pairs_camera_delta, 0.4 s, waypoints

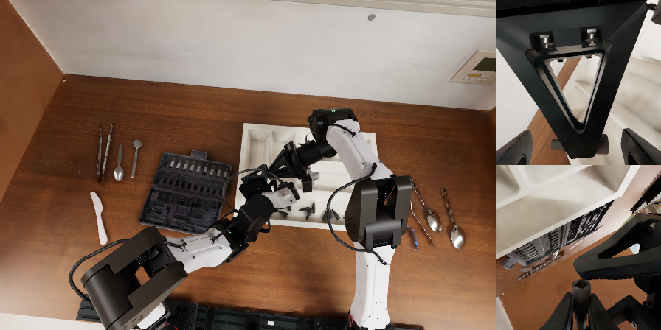R 64 22 776, -84 44 31, -1 56 -83, 11. L 54 28 771, 31 -68 67, 47 72 51, 58. Camera 845, 2 -43 -90

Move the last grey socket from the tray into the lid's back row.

R: grip=-6 | L: position x=+0 y=+0 z=+2 rotation rx=+0.1 ry=-0.4 rz=+0.1 grip=-5
